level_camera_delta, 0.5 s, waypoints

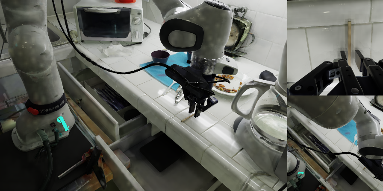R 176 472 538, -2 100 -1, -58 0 81, 22. Camera 691, 0 60 80, 100 -1 0

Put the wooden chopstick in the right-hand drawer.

R499504499501497499478
